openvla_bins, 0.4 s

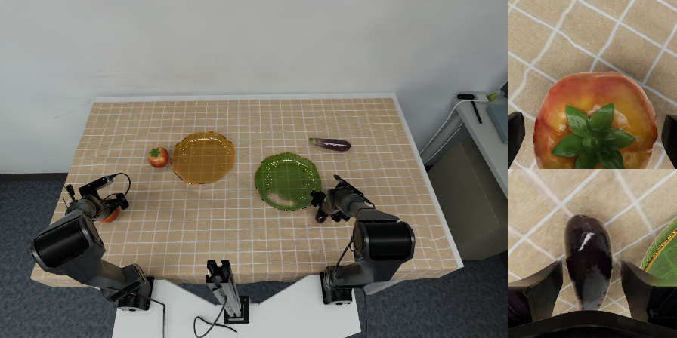R 251 137 1009, 5 26 96, -79 -58 20, 58. L -502 144 987, -21 18 96, 85 -44 27, 102. Camera 954, 0 -53 -85

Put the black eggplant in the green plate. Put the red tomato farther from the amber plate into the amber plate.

128 128 129 127 127 126 0 127 129 130 128 127 127 116
